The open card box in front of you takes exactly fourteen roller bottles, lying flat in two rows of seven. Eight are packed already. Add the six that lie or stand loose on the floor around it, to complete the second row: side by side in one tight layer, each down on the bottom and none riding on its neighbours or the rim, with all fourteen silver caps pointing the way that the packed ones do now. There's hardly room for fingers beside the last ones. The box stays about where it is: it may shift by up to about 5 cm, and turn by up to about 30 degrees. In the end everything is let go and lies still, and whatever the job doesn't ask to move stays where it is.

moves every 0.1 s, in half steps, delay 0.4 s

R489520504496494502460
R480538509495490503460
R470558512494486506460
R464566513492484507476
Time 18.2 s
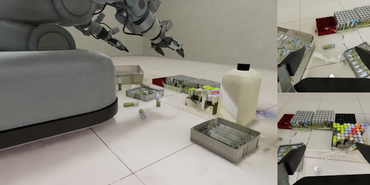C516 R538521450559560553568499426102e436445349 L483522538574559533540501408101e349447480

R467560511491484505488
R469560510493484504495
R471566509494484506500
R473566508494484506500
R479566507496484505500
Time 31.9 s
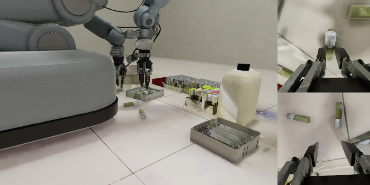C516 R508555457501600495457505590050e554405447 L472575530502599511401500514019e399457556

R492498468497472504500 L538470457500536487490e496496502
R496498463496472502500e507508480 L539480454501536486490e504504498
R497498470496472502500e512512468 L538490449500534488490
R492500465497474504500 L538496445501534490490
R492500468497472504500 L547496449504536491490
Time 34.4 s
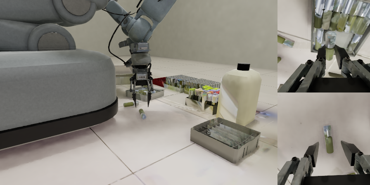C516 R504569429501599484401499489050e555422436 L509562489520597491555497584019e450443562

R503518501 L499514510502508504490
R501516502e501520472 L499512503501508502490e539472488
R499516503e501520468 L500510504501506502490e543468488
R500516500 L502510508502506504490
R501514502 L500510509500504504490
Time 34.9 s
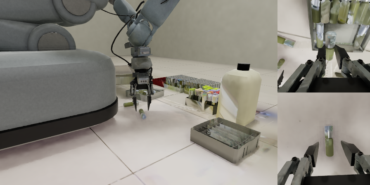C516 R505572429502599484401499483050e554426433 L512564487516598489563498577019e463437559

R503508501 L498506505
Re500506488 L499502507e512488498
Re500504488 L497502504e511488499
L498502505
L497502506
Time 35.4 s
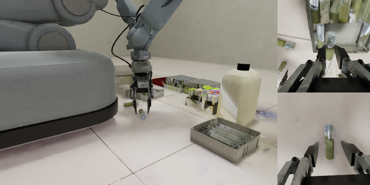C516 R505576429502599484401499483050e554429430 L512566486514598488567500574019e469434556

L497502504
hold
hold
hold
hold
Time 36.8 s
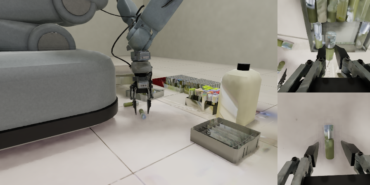C516 R505576429502599484401499483050e554430428 L514567487518597486567499574019e470432557

L498512492
L499512494
L498514496
L498516496
L496516497
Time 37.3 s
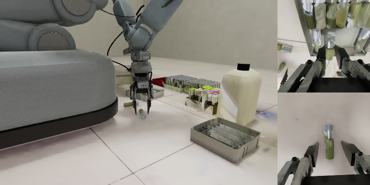C516 R505576429502599484401499483050e554430428 L512569489523595480568499574019e465433560

L496516497e487518498
L497516499e486520499
L496512497
L497512499
L495514496
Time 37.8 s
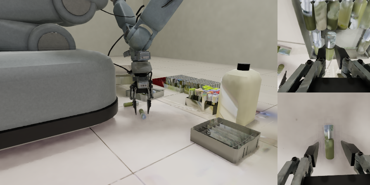C516 R505576429502599484401499483050e554430428 L512573488523595480568499573019e465435558

L494510494
L493504492
L491502491
L489502488e485512501
L487500484e485514501
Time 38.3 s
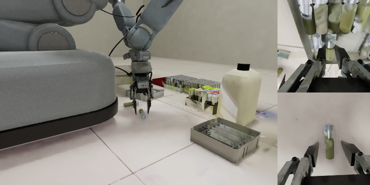C516 R505576429502599484401499483050e554430428 L512576488523595480568499574019e464438558

L492500489498500501514
L494500494
L496502497
L496502497500500500493
L496500497500498500491
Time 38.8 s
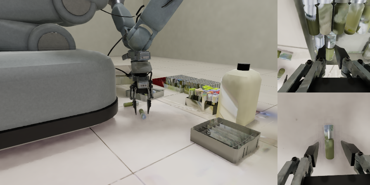C516 R505576429502599484401499483050e554430428 L510576486523595480568499574019e462440557

L496500497498500501493
hold
hold
hold
hold
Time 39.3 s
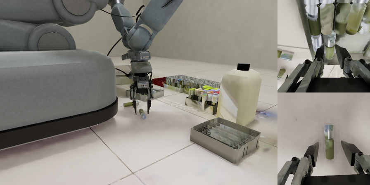C516 R505576429502599484401499483050e554430428 L510576486523595480568499573023e462440557

hold
hold
R502500499498502501460 L500476500
R503500496498504501460 L500452500
R502500499500502500469 L504442503499484503528
R500500500500500500488 L505446504498470508528
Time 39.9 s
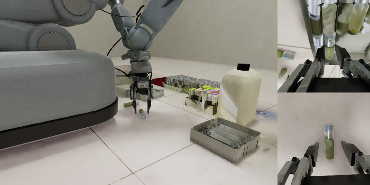C516 R505576429502599484401499483050e554430428 L509576485523595479568500573022e462440558

R500500500500500500491e503504485 L502458512497468511520
R500500500500500500491e503504480 L504464520497466511505e491480516
R497482499501506502491 L502474533497464511500e494480515
R498464501503508501490 L506480540499466510500
R500456504509520500490 L505488543501466511500
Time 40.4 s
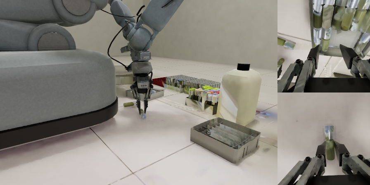C516 R505576429501599484401499484019e554430427 L510566489521596483557502582046e458436562

R497458506514530501490 L506490540500466509500
R498460508514536501490 L504496541500464509500e493492508
R498462517513536502490 L502500545500464509500e497490506
R498468530514536504490 L507498546502466508500
R503474535514536504490 L506500549502464508500
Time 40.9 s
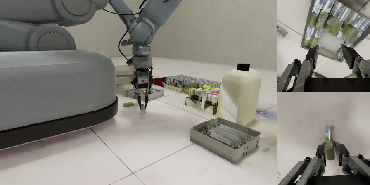C516 R506570429500599488400499495019e557426420 L510561498516598487527508596049e455434566

R504480537512538505490 L509500545502462508500
R503484539512538505490 L502502542502462508500
R505490543512536505490 L503500544504464507500
R502494542511536508490 L503500544504464507500
R504496541509536509490e489512456 L504500525498434505500
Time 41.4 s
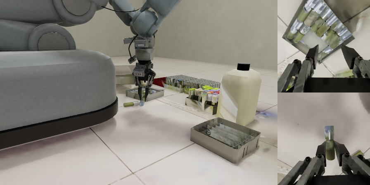C516 R506563434496600500404496528019e559421405 L510561509511599493494508600049e452433568

R509498541508538507490e489514458 L502500508493402504500
R509500541507538508490 L496502497491392505500
R509500541507538508490 L498502496491392505500
R512500543506538506490 L502502512496422505500
R509500541504538507490 L499502532501454506500e477522492
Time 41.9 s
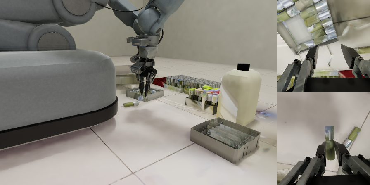C516 R507561444492599511419487557019e558421396 L511561519507600498447506585049e447436568

R510500543503536510490 L502500545506464506500e485516494
R511500542503536510490 L502500542505462504500
R514500542500538509490 L502500542505462504500
R510500540500538509490 L502502545505462504500
R512500543499538507490e485528490 L502502545505464504500
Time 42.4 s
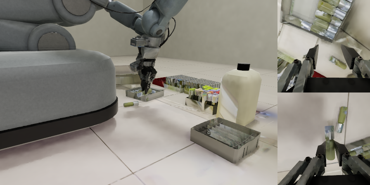C516 R509561454489598518445479580019e556425391 L510561523504600500405504530049e440444566

R510500543498538508490e485530493 L501502543506464506500
R508500544496536509490 L502504545506462506500
R511500544496536509490 L504506541506462503500
R511500544495536507490 L501512540508462502500e493522483
R511500542495536507490 L500516538506464503500e494528481
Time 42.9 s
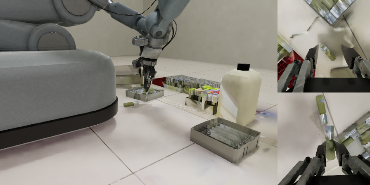C516 R511561464488597522477476594019e554430390 L510561535499600505400499497049e438446565

R510500543493538508490 L499524532505464502500
R511500542492538507490 L499530532507462501500
R511500544492536507490 L499538519508462502500
R510502543492536507490 L500544512508464502500
R512504539493534504490e480536513 L494552494501474502500
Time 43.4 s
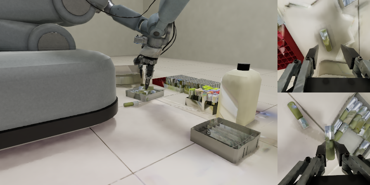C516 R512561474488597520512481597019e551436393 L511563546493599510407498464049e438451561

R511504533493530504490e478534510 L486556487496484502500
R507504526494524506490 L494544501500494500500e501528461
R509508525495522503490 L499522498e496522468
R509510520495522503490 L496510493
R505510518496520502490
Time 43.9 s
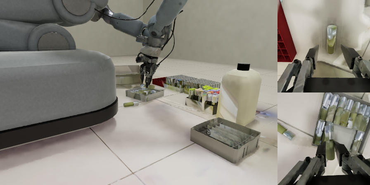C516 R513561484489598516543490590019e548443399 L511573549489598514420500441049e437464548

R509508516496516502490
R505504509498508501490 L502500495
R506508503498508501490 L501500497e497512481
R504512500498512501490 Le496514480
R504516503496514502490 L498502492
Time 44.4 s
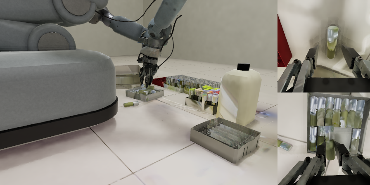C516 R514563489489598513559496580019e545449402 L511577550489598514421500439049e436467543

R504512503498512501490
R505506502500506500490
R504502500
R504500500
R504500500
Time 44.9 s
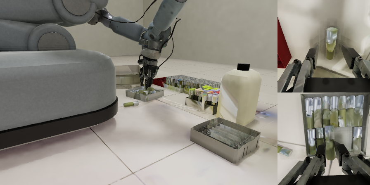C516 R514566490489599511567499575019e543451404 L510577549489598514421500439049e435468541

R504500500
hold
hold
hold
hold
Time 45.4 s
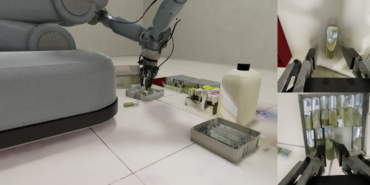C516 R514566490489599512568499573019e542452404 L511577550489598514421500439049e435469541

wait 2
R502504499
R503510496
R503512496
R501514497
R502514499
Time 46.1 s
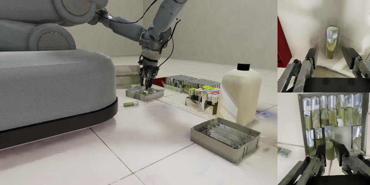C516 R514567490489599512568499573019e542452404 L511577550489598514421500439049e435469541

R502512499
R500512500
R498514501
R498514501
R498514501
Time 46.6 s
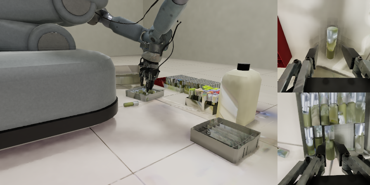C516 R515570489489599512568499573019e541453403 L511577550489598514421500439049e435469541

R498514501
R497512499
R496512497
R495514496
R495510496
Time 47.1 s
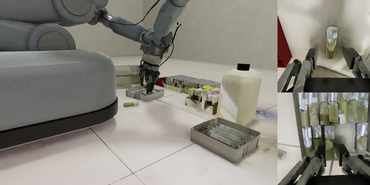C516 R516573489489599512568499573019e540454404 L511577550489598514421500439049e435469541

R495504496
R495502498
R496502500500500500514
R496502500
hold
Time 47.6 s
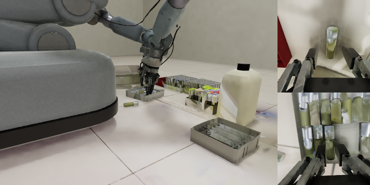C516 R515575488489599512568499573019e539455404 L511577550489598514421500439049e435469541

R498500501502500499493
R497500499500500500491
R496500500500500500493
hold
hold
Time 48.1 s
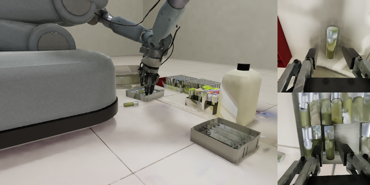C516 R515575488489599512568499573030e539455404 L511577550489598514421500439049e435469541

hold
hold
R500486500 L500502496501504502460
R500474500 L501502493499508503460
R500462500500496500528 L501502493499506503470
R500454500501492497528 L500500504500502500489
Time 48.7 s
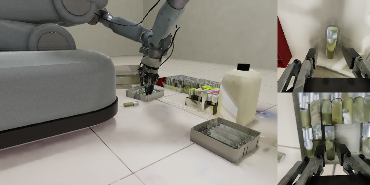C516 R515575488489599512568499573023e539455404 L511577550489598514421500439049e435469541

R498460496501486497520 L500500504502500499491e496508489
R494468494501482497506 L500500504502500499491e497508486
R493474488502480495500 L499482494496500497491
R490476485502480495500 L500462500495504496490
R485480481500480496500 L504454503492510486490
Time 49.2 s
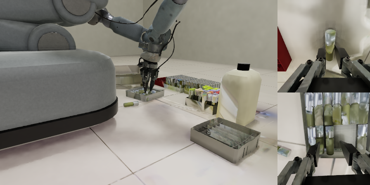C516 R514568487490599511565498576047e542452403 L511577549489598515418499442019e435469541

R485484481500480496500 L507454496486516478490
R486488478501480497500 L505456488484520475490
R485490476499480498500 L507458483485520472490e421500505
R487492475498480496500e501498490 L507466467486520474490e426504495
R484492479500480496500e498500488 L505474459486520474490
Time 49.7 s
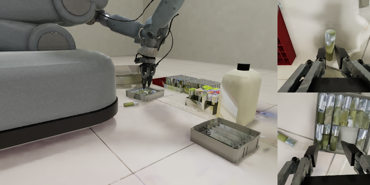C516 R511563484492599510552495586049e546447402 L511571547496600509416501446019e429468543

R480496477501480497500 L509482454487522473490
R479498475501480497500 L505488454491522475490
R483498473498480496500 L504494445494524476490
R484498475498480496500 L506496440494526476490
R483498477500480496500e498502492 L501500465512558480490
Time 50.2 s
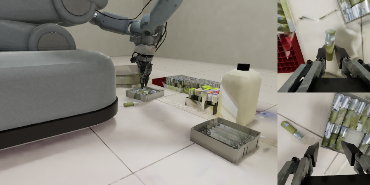C516 R508561479494599509535494593049e547445400 L513563539519598492409515462019e412467546

R483498477499480498500e495504487 L496502493532588480490
R479500475497482499500 L501498511541600480490
R485500476498482496500 L502496508540600481490
R481500474499480498500 L503498505540600481490
R482500476501478497500 L500498509540602481490
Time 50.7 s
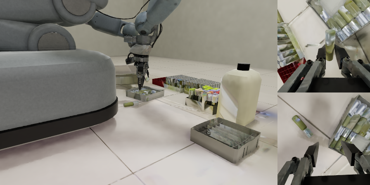C516 R504560473496600507518494598049e548444400 L514563526533592481406533498019e404465547

R485502476500480496500e494506489 L499498507540602481490
R484504475498480496500e492510489 L502498508540600481490
R480506477497482499500 L500498504540600481490
R483508477497482499500 L501498506540600481490e556436552
R486512478499482498500 L504498477525570484490e549456535
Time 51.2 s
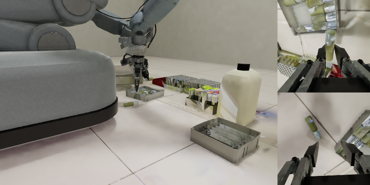C516 R500561467498600506500494600050e548443399 L515562526534592482453533582019e409455559

R488512482499482498500 L512496450511540487490
R491508487499486498500e493510495 L511498444504524491490
R493510492499486498500e489514497 L511496441506524494490
R492516489499486498500 L516494441512526498490
R497516490498490496500 L517494443509522500490e554500495
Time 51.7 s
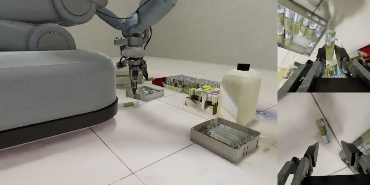C516 R495563461498600504482496598050e547445399 L515562521536591481530508595019e420444569

R497520490496488497500 L518496445511522503490e571496493
R498522492497484499500 L516498455517524507490
R501518493499488498500 L518496458512518505490
R504520498499492498500 L515500469510516506490
R503520501499492498500 L514506479513514507490e573482488
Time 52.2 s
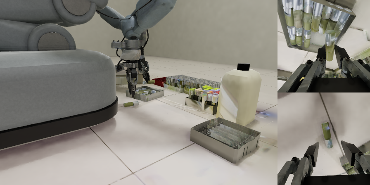C516 R494566459500600503472497596050e546447399 L516562507531593479546504588019e429445567

R504520500499494498500 L518502474509514504490e579476486
R501518497499494498500 L517502486511514503490
R502512499 L513502495508508502490
R502512499 L512504493505506502490e544482489
R503514501 L512510500505506502490e552474490
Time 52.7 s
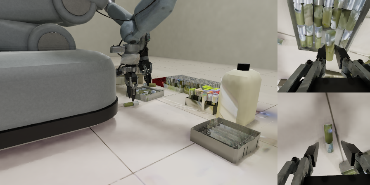C516 R493570458500600502463498593050e545448403 L517563496521596483559502581019e445444564

R503518501 L516510505507510501490
R502518499 L514512504507508501490
R504516498e490512494 L512512500505508502490
R502510499 L511506499504506500490e549472485
R503504501 L513500502e540472490
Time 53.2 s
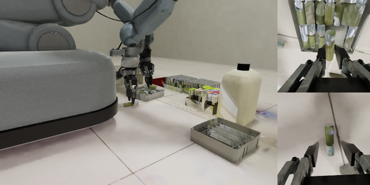C516 R493574458501600502461498592050e544449404 L517565493515598486564502577019e457440561

R506502499 L516496509505504497490
R504502500 L511498503
R504502500 L512498500
L511496499
L508498498
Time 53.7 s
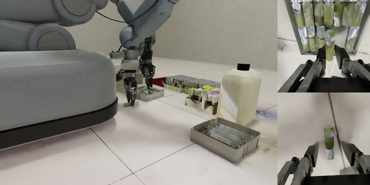C516 R493576458501600502461498592050e543451403 L517567493512599488567501574019e465436558

L505498497
L504498498
hold
hold
hold
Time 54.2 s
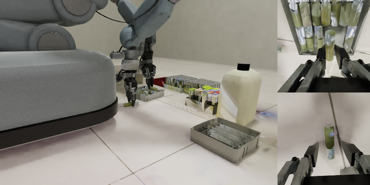C516 R493576458501600502461498592050e543451403 L518567494513599488567500574019e465436558

L498506501
L495510503
L493512504
L494516501e525482491
L497518499e534480486
L504512507
L503512510
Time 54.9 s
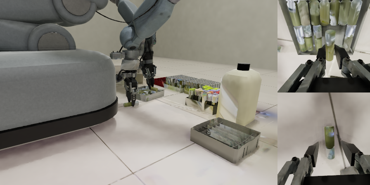C516 R493576458501600502461498592050e543451403 L519568494513598489567500574019e466436558

L500514504
L500512500e515494490
L496516500e517494489
L500514504
L502512508
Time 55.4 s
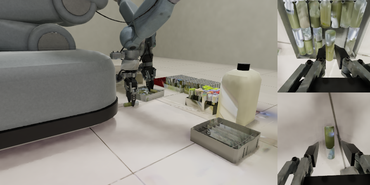C516 R493576458501600502461499592050e543451403 L519571494513598489567500574019e470435555

L498512501
L492514498
L491510496
L491506496
L493504495
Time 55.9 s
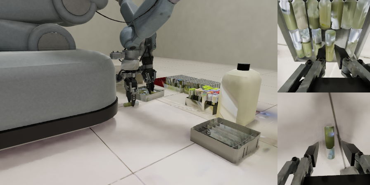C516 R493576458501600502461499592050e543451403 L519574494513598489567500574019e472435553

L493504495500500500514
L495502496
L495502496e508494498
L495500496498500501493e508494498
L497500499500502500490
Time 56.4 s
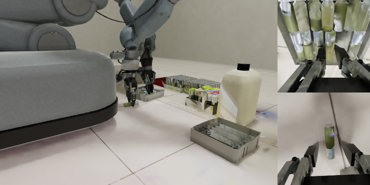C516 R493576458501600502461499592050e543451403 L518576493513598489567499574019e472436553

L498500501500500500493
hold
hold
hold
hold
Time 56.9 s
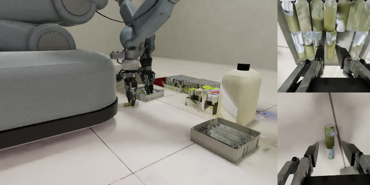C516 R493576458501600502461499592050e543451403 L517576492513598488567500574023e472436552

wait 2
R500500500500498500460 L500486500
R501498502500498500460 L500472500
R501498502500498500469 L498454501500498500528
R500500500500498500488 L496442500500496500528
R500500500500498500491 L480446504499492498520
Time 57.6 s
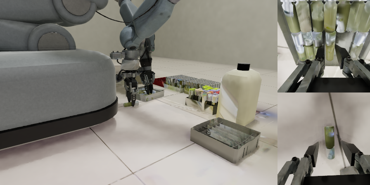C516 R493576458501600502461498592045e543451403 L517576492513598488567500574022e472435553

R500500500500500500491 L465454508499488498505
R501478502502496499491 L447470511498486501500e482470530
R499458503504492500490 L446478509498488501500e490468524
R502444508511480496490 L442490518501490502500
R504440511516470491490 L435498519499488503500
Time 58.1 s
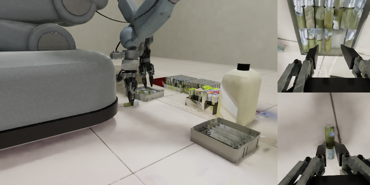C516 R493576458501600502460499592019e543450403 L514565495514599490563499577048e469429559

R509448525516466491490 L436500517498488501500
R517458536514464492490 L433502516498488501500e469494522
R531474549512464489490 L434502513498488501500e471494518
R535484552509464488490 L436500517501488502500
R535492556506462490490 L438500520501486502500
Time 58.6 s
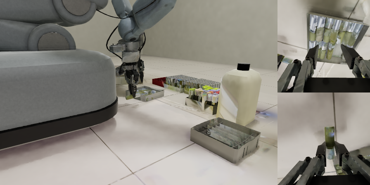C516 R495566460505599511446494584019e548445402 L501561500515598492554499584049e462425566

R543498558503462489490e511480533 L435500515498488501500
R531500536499434485490e512474548 L433502516498488501500
R511500512493406479490 L435502515498486501500
R504500498489394476490 L435502515498486501500
R501500497489394476490 L435502515498488501500
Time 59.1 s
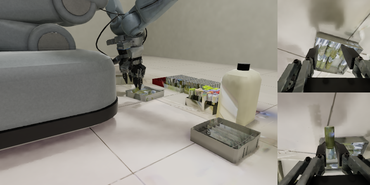C516 R504561474508597522418494557019e553436412 L485561505516598494542499591049e451424572

R521500518490422482490 L433502516499488503500
R536502542491452491490e500466550 L433502516499488503500
R551500561492462493490e499466544 L438508516500488500500e442506511
R550500562490464494490 L438514516500486500500e442508507
R547498561487464498490 L441528514498486501500
